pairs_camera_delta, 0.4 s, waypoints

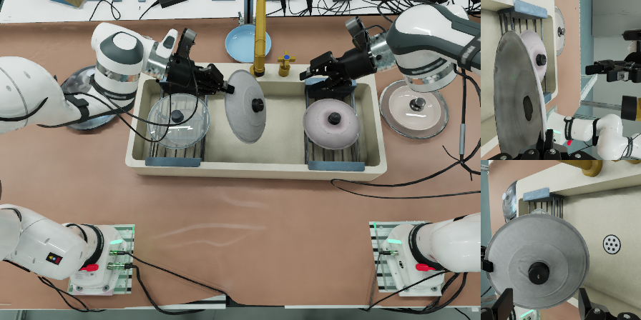R 190 -218 798, -76 19 62, 65 27 71, 68. L -30 -199 805, 91 27 32, 39 -26 -89, 3. Camera 1035, -2 -32 -95

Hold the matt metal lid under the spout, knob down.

R: position x=+0 y=+0 z=+0 grip=-1 | L: position x=+21 y=-13 z=+12 rotation rx=+0.5 ry=+2.7 rz=-6.5 grip=-3
